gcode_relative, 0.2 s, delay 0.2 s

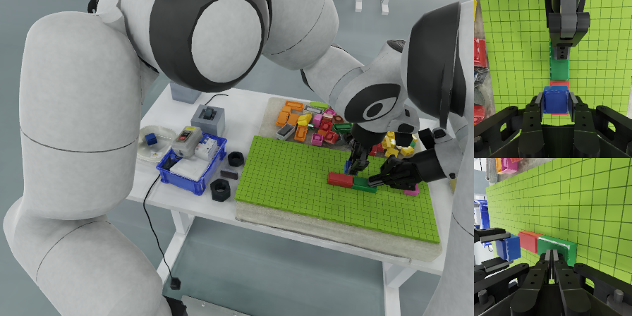R 465 -222 44, -1 72 -69, 2 -69 -72, 1. L 471 -154 83, 3 0 -100, -100 -1 -3, 30. Camera -115 2 679, 65 18 -74, 26 -96 0

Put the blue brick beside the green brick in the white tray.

T1 G91 G1 X0.0 Y0.0 Z0.0 A0.0 B0.0 C0.0 S0.3
T2 G91 G1 X-0.6 Y-0.5 Z-0.5 A0.0 B0.2 C0.1 S0.0
